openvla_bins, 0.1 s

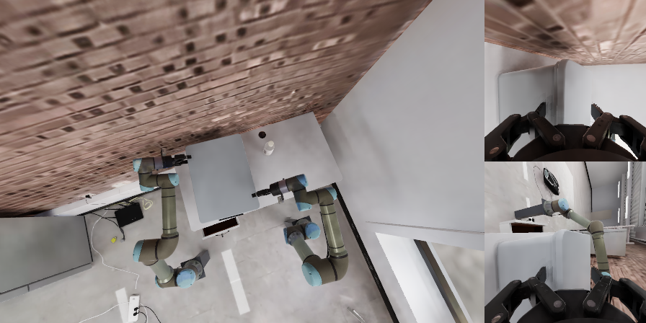R 77 209 1265, -87 33 37, -42 -11 -90, 88. L -336 -14 1322, 87 -12 49, 43 -33 -84, 88. Camera 2309, 0 -23 -97

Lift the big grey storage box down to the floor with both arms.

135 113 131 127 124 129 243 120 141 124 130 132 127 243
